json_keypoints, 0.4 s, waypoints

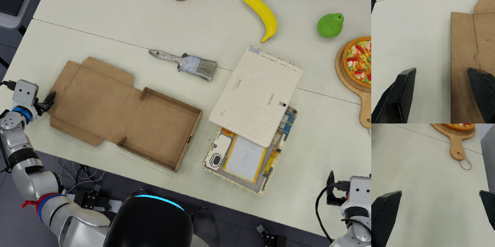R 277 -400 102, 87 -2 -49, 12 -96 25, 82. L 315 442 39, 84 3 -54, -7 -98 -17, 55. Camera 78 -35 924, 26 7 -96, 25 -97 0
{"right": {"points": [172.2, -397.6, 161.1, 270.7, -351.5, 89.3, 282.6, -449.3, 115.1]}, "left": {"points": [213.5, 437.9, 103.3, 311.9, 404.9, 32.5, 317.2, 478.2, 44.8]}}

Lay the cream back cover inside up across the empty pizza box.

{"left": {"points": [140.6, 415.6, 112.4, 245.2, 358.7, 72.5, 265.1, 424.7, 99.5]}}
